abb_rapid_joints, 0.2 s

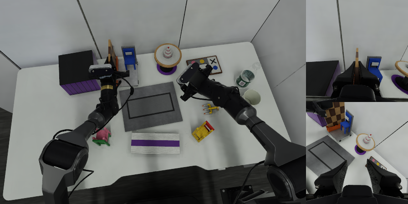R joints 14 101 -68 26 17 -56, 458 -156 177, 67 31 -68, 63 -72 29, 54. L joints -24 128 -79 -30 -45 21, 585 133 163, 99 -6 -9, -6 -100 0, 8. Camera 109 12 860, 36 -4 -93, -12 -99 0
T_ROB_R: MoveAbsJ [14.2,100.6,-68.1,25.9,17.2,-55.9], vmax, fine, tool0;
T_ROB_R: g_MoveTo 53.5;
T_ROB_L: MoveAbsJ [-24.4,128.1,-78.6,-29.6,-44.8,21.0], vmax, fine, tool0;
T_ROB_L: g_MoveTo 7.9;

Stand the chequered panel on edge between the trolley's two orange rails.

T_ROB_R: g_MoveTo 53.3;
T_ROB_L: MoveAbsJ [-24.2,129.8,-78.2,-28.3,-46.3,19.3], vmax, fine, tool0;
T_ROB_L: g_MoveTo 0.0;
